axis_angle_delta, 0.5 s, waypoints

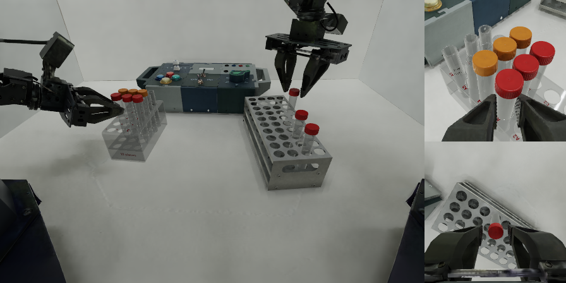R 316 -158 126, -2 0 -100, -77 -64 1, 33. L 297 222 96, 54 -70 -47, -79 -62 1, 15. Camera -117 8 313, 80 2 -60, 1 -100 -2

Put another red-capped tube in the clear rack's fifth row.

right position: 0.0 0.0 -0.1; gripper: 1.0
left position: 0.4 -0.1 0.4; rotation: 0.78 -0.26 -0.57 1.6; gripper: 3.0
